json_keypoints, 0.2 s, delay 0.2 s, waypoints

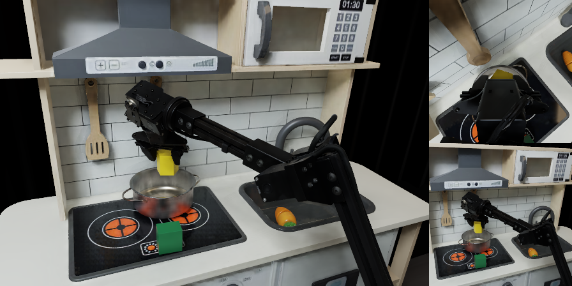R 447 109 101, 43 -38 -82, -66 -75 0, 38. Camera -91 295 356, 82 -44 -37, -46 -89 4
{"arm": {"points": [395.8, 153.8, 200.1, 465.9, 130.5, 101.3, 427.6, 86.9, 101.4]}}

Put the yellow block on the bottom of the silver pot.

{"arm": {"points": [395.6, 151.3, 198.4, 453.2, 114.2, 99.4, 440.0, 99.1, 99.3]}}
